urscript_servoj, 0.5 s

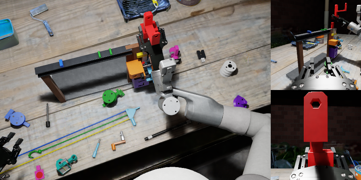R joints 51 44 -68 -107 38 -11 -62, 574 -163 399, 89 -3 46, -4 -100 1, 48. L joints -14 99 53 -96 -107 -44 -63, 390 341 286, 60 -78 17, -79 -61 0, 27. Camera 119 34 1067, 37 -12 -92, -31 -95 0
servoj([0.8914, 0.7641, -1.1899, -1.8661, 0.6598, -0.1856, -1.0879]) # right
rq_move(79) # right
servoj([-0.2445, 1.7294, 0.9315, -1.6708, -1.8655, -0.7673, -1.1037]) # left
rq_move(156) # left

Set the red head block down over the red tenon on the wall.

servoj([0.8386, 0.6913, -1.1529, -1.8087, 0.5842, -0.1942, -1.0762]) # right
rq_move(240) # right
rq_move(157) # left
